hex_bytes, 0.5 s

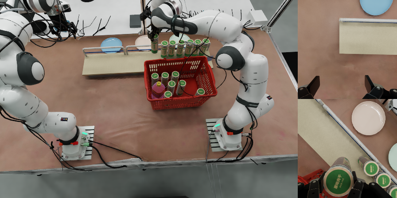R 22 837 879, -8 99 8, 66 0 75, 54. L -535 767 811, 0 100 -9, 100 0 8, 89. Camera 1165, -2 90 44, 100 2 0

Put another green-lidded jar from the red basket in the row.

84B945ABA8437F45DDDA8800800800800800800000
